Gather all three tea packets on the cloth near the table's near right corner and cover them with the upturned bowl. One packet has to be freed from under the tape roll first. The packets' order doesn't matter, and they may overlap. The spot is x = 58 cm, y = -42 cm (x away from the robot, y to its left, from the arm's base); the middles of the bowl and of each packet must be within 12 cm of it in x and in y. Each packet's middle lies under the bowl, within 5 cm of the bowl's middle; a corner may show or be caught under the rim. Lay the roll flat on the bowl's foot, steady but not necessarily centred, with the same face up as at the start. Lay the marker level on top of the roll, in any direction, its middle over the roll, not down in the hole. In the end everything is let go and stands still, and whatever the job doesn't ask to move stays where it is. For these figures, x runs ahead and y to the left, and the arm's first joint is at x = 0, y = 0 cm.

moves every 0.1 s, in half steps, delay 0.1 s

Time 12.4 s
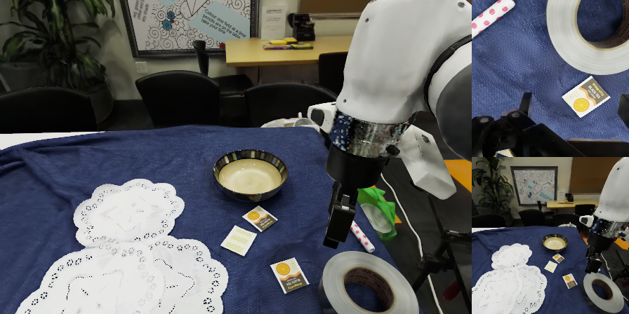C534 R537593328497600500462498408083e618447302

R328552586502486491500
R330558586501488493500
R333562580501488493500
R357568566501492493500
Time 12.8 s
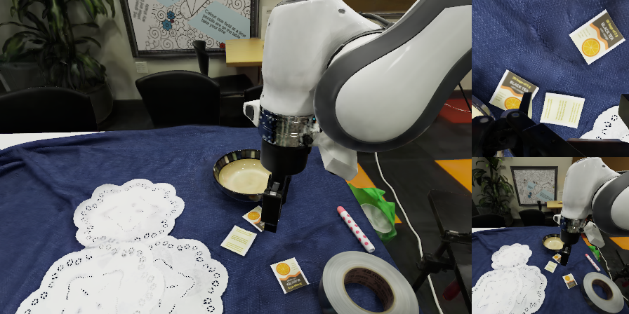C534 R513595338498600500468499405083e602456307

R377572554502494494500
R418562536501496496500
R452550523
R477536515
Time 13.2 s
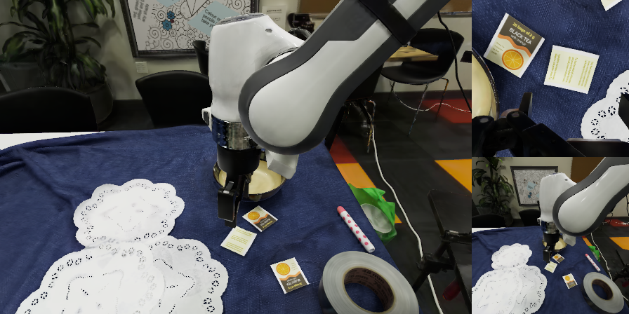C534 R498601345498600500470500405083e590466311

R490524510
R495518506
R496518505
R498520506
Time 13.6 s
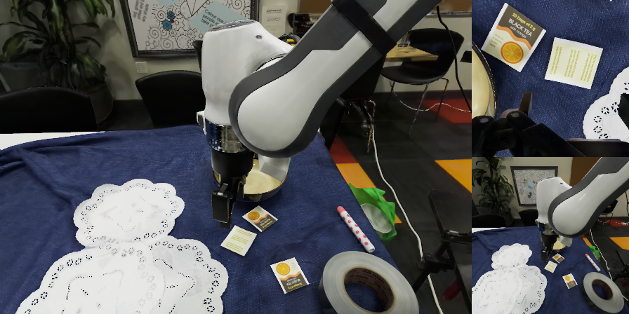C534 R496603345499600500471499404083e588469312

R498518506
R499512504
R499504504
hold
